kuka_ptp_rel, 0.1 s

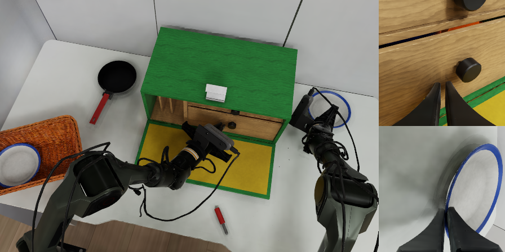R joints 1 130 -80 -84 16 9, 544 -368 24, 63 -26 -73, 68 -28 68, 3. L joints -45 128 -65 -25 -46 17, 435 -55 100, 84 -45 -29, -48 -88 -1, 5. Camera 12 -48 990, 42 8 -91, 20 -98 0

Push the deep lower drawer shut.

R: GRIP(0.0)
L: PTP_REL {A1 0.16, A2 0.18, A3 -0.30, A4 0.22, A5 -0.10, A6 -0.14}
L: GRIP(4.4)
